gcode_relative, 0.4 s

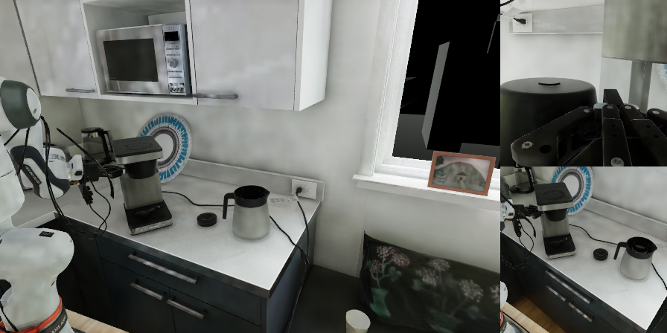R 541 176 233, 83 -53 -17, 54 84 -1, 1. Camera -294 -694 649, 87 33 -35, 35 -94 -2

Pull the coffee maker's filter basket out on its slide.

G91 G1 X-22.0 Y-27.5 Z-0.4 A0.0 B0.0 C0.0 S0.1
